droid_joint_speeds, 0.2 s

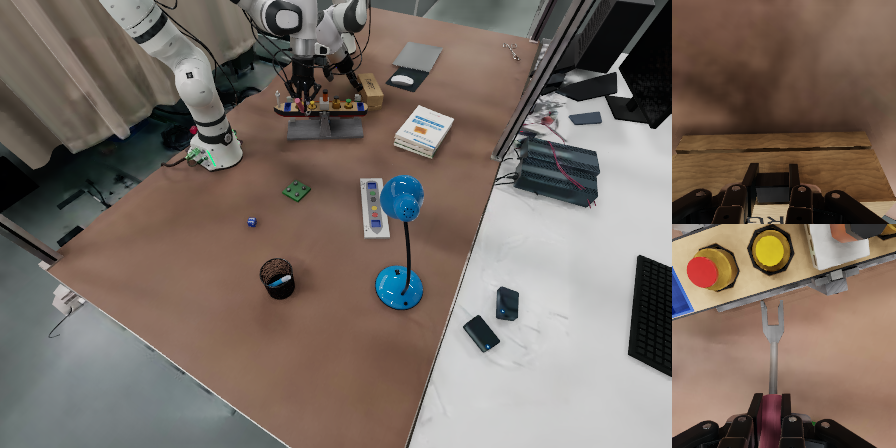R joints 46 -24 1 -155 -16 121 -48, 263 -319 191, 6 -28 -96, 96 27 -2, 18. L joints -38 25 -30 -122 50 120 40, 295 100 70, 38 35 -86, -63 78 4, 27. Camera 856 -1152 849, -28 52 -81, 88 47 -1

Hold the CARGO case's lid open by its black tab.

[0.00, 0.02, 0.00, 0.02, 0.00, -0.01, 0.01, 1.00, 0.01, 0.01, -0.01, 0.01, -0.02, -0.01, 0.03, 1.00]
